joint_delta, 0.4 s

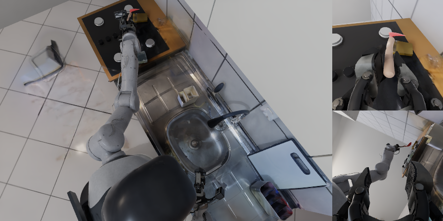R joints -24 -28 -30 -113 4 -49 -45, 297 -62 200, 46 81 35, 45 13 -88, 58. L joints 42 -56 -139 -52 96 12 -24, 406 904 267, 36 91 -21, 93 -34 12, 10. Camera 153 25 1203, 16 26 -95, 86 -51 0

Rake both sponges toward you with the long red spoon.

R500500500500500500500501 L426573518708493480596490
